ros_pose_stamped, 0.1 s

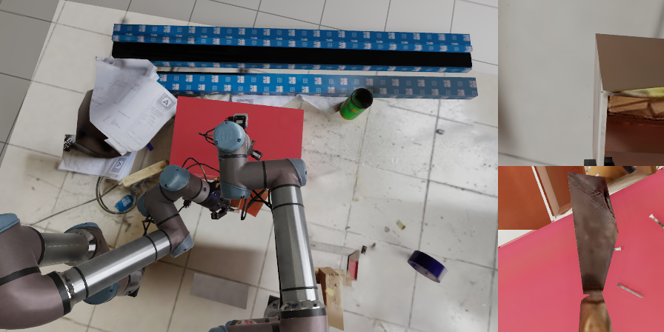R 558 -30 225, 16 -11 -98, 28 96 -6, 24. L 353 -21 133, -11 -55 -82, 98 7 -18, 5. Camera 325 -96 1211, 18 4 -98, 26 -97 0
right_pose: {position: {x: 0.5579, y: -0.0299, z: 0.2253}, orientation: {x: 0.137, y: 0.986, z: -0.044, w: 0.088}}
right_gripper: {position: 0.0244}
left_pose: {position: {x: 0.3532, y: -0.0212, z: 0.1326}, orientation: {x: 0.632, y: 0.716, z: -0.256, w: 0.148}}
left_gripper: {position: 0.0051}

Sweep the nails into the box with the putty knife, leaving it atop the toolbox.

right_pose: {position: {x: 0.5588, y: -0.0309, z: 0.2315}, orientation: {x: 0.137, y: 0.985, z: -0.044, w: 0.091}}
right_gripper: {position: 0.0000}
left_pose: {position: {x: 0.3562, y: -0.0202, z: 0.1335}, orientation: {x: 0.631, y: 0.717, z: -0.253, w: 0.151}}
left_gripper: {position: 0.0000}
